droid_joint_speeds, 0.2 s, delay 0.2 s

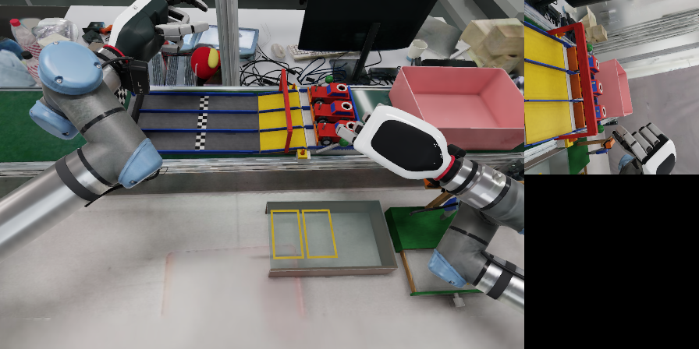R joints 47 -82 96 25 87 -324, 594 -295 313, 57 22 -79, 34 81 48, 44, tips -20 108 197, -18 167 197, -17 126 121, -38 126 106, -58 118 91. L joints -52 -143 -85 27 69 24, 811 42 466, 5 -99 15, 100 5 0, 53, tips 6 102 197, 2 169 198, 8 123 121, 30 123 107, 51 116 93. Camera 183 -26 823, 52 -8 -85, -7 -100 5

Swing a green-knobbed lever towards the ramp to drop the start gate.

[-0.01, 0.09, -0.17, 0.07, -0.01, -0.01, 0.57, 0.000, 0.000, 0.000, 0.000, 0.000, 0.000, 0.000, 0.000, 0.000, 0.000, 0.000, 0.000, 0.000, 0.000, 0.000, 0.00, 0.00, 0.00, 0.00, 0.00, 0.00, 0.39, 0.000, 0.000, 0.000, 0.000, 0.000, 0.000, 0.000, 0.000, 0.000, 0.000, 0.000, 0.000, 0.000, 0.000, 0.000]
